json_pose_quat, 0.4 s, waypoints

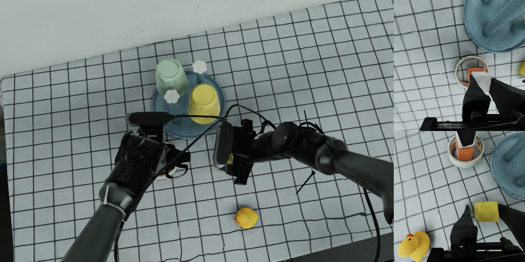R 349 -70 23, 21 45 -87, 91 -41 2, 58. L 378 75 54, 17 -6 -98, -27 -96 1, 25. Camera 202 20 778, 28 -5 -96, -27 -96 -3
{"right": {"position": [0.349, -0.070, 0.023], "rotation": [0.133, -0.810, -0.527, -0.219], "gripper": 0.058}, "left": {"position": [0.378, 0.075, 0.054], "rotation": [0.020, 0.986, -0.135, 0.091], "gripper": 0.025}}

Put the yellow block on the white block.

{"right": {"rotation": [0.133, -0.810, -0.527, -0.218], "gripper": 0.043}, "left": {"rotation": [0.017, 0.986, -0.137, 0.093], "gripper": 0.047}}
